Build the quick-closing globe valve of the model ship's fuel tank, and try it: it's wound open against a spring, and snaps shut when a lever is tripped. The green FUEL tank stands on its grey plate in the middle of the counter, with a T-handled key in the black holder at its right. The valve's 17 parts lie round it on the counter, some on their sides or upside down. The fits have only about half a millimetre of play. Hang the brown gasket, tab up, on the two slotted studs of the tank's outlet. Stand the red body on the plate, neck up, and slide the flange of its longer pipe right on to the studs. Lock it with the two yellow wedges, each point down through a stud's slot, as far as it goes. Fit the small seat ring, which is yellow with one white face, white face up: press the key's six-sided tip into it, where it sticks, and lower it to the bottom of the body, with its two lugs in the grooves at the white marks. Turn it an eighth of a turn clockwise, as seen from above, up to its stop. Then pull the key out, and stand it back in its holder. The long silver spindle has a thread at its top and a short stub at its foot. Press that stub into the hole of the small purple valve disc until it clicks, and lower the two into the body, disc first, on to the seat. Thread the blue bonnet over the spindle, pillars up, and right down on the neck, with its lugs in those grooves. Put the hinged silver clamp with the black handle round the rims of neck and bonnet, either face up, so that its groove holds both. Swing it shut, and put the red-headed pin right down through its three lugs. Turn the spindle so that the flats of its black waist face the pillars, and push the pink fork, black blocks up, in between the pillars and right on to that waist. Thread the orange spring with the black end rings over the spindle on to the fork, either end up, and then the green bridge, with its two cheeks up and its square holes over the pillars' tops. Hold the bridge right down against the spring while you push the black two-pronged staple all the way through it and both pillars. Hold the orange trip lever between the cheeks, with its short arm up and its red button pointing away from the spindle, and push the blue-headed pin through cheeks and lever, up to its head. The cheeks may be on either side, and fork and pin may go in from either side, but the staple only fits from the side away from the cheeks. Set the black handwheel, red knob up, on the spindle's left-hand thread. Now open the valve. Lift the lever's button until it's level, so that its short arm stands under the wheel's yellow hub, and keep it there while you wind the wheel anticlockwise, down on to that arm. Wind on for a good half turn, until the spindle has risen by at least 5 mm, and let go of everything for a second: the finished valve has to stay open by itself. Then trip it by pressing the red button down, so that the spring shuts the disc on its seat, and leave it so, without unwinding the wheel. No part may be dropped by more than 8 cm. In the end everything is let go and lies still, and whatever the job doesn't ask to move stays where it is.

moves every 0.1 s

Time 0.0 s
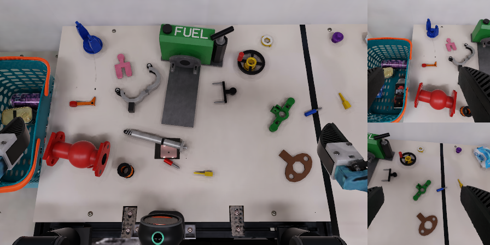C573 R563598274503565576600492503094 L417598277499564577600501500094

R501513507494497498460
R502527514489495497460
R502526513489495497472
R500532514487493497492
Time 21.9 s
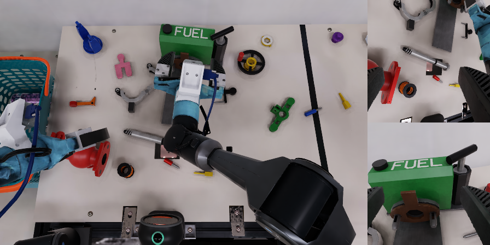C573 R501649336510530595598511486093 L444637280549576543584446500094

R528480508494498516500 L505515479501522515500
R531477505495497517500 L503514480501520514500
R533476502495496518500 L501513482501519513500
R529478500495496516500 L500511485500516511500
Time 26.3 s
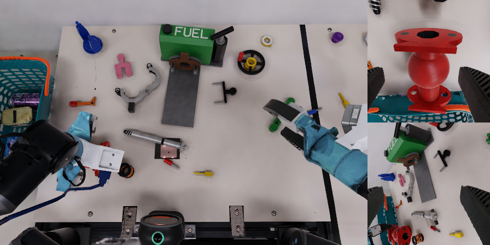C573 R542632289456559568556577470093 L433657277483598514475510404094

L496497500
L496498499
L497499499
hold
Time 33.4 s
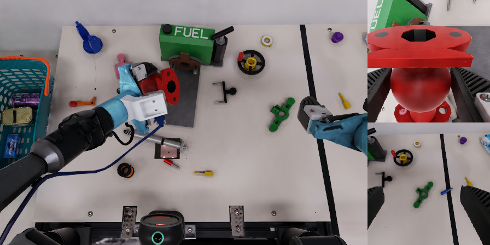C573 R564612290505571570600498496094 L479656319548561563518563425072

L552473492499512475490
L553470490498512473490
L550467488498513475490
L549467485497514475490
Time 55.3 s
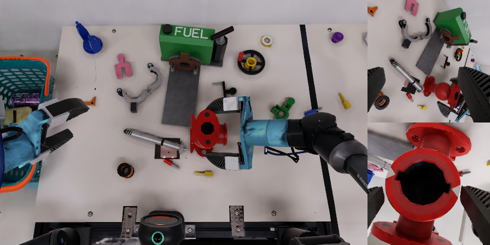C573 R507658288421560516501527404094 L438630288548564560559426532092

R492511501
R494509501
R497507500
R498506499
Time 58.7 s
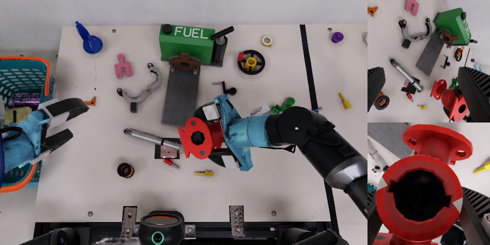C573 R504650284444581515538542418072 L438630288548564560559426532092

R497469526524494488490
R498472528524493488490
R497475529523492488490
R496478531523492488490
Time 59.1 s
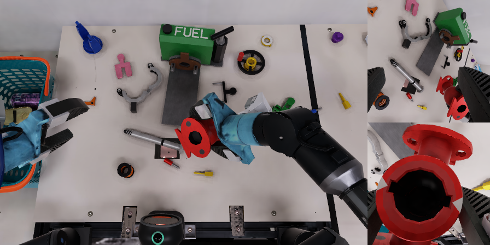C573 R505649287456587523556547431072 L438630288548564560559426532092

R495482533522491487490
R494486534521491487490
R493488535520490487490
R492488535520489487490
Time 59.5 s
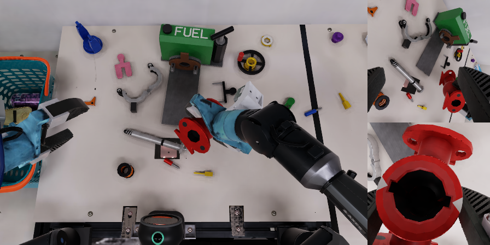C573 R505652292470591529573542446072 L438630288548564560559426532092

R490490535520488487490
R488490535519487488490
R486490535519486488490
R485490535519486489490
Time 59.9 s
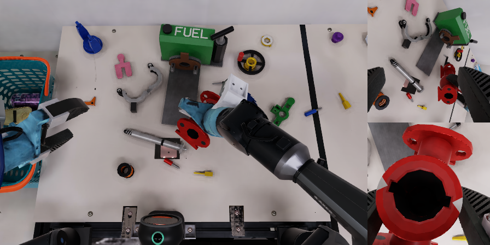C573 R505658297483592535588530463072 L438630288548564560559426532092

R482489534519485489490
R480488534519485490490
R477486533519484490490
R475486533519483491490
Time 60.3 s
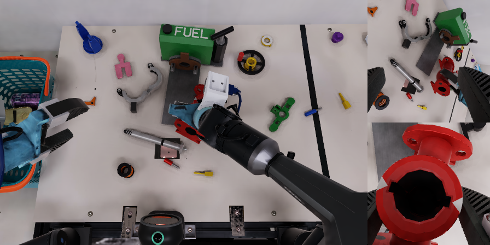C573 R503663303493590542597517481072 L438630288548564560559426532092

R472485532519482491490
R470485532519482491490
R468486530518483492490
R468485527517484495490
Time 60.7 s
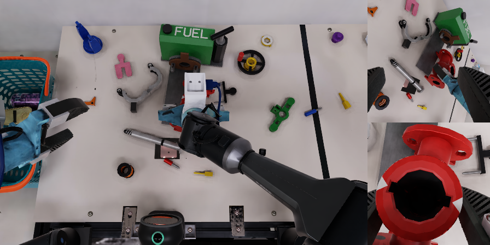C573 R498667308498586551600502502072 L438630288548564560559426532092

R471483523515487498490
R475483521512490500490
R479484519510493501490
R481485518509494502490
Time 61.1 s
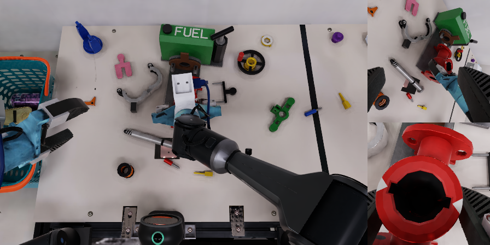C573 R494668311497582557599496511072 L438630288548564560559426532092

R484485515508495503490
R485487514507496504490
R486489513506497504490
R488491512505498504490
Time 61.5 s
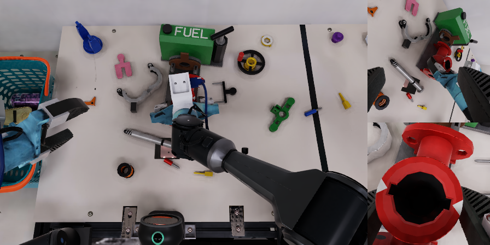C573 R493669313496581559599495513072 L438630288548564560559426532092

R489492511504498504490
R489491510504498504490
R489491509504497503490
R490491509504497503490
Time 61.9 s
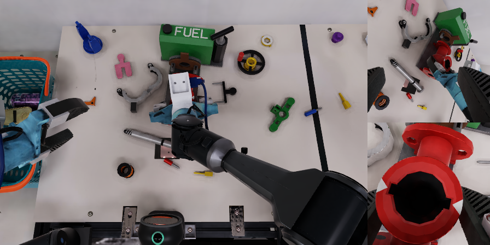C573 R492669313495580559599497513072 L438630288548564560559426532092

R491491508504498503490
R491491508503498503490
R492491507503498502490
R493491507503498502490
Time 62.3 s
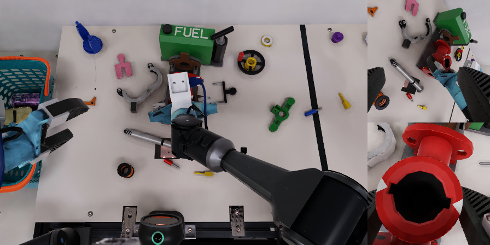C573 R492669314494580560599497513072 L438630288548564560559426532092

R494492506503498502490
R495492505
R497493504
R499493503
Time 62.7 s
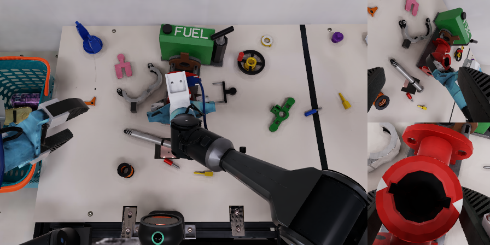C573 R490669314492579561599497516072 L438630288548564560559426532092

R500494503
R500494502
R500495502
R500496501
R500496501
R501497500
R500497500
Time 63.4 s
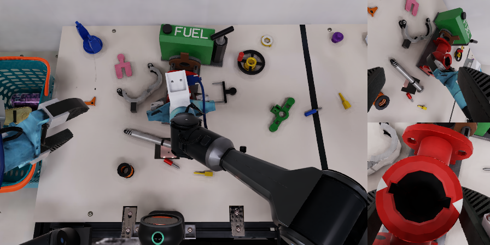C573 R490668315492579561599498515072 L438630288548564560559426532092

R500498500
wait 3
R501501501499501499490
R501503502498501498490
R500503502
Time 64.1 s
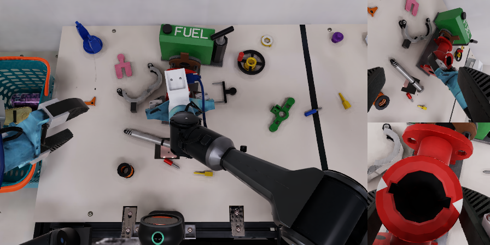C573 R489667316491578562599499515072 L438630288548564560559426532092

R501506500
R502509498
R503510498
R502509498
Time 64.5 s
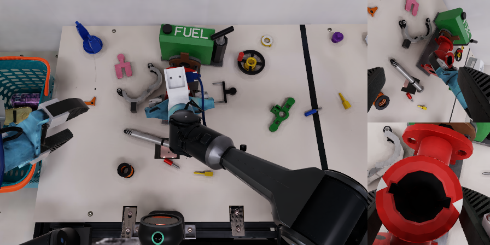C573 R489666316492578562599499515072 L438630288548564560559426532092

R502509498
R502508498
R501504499
hold
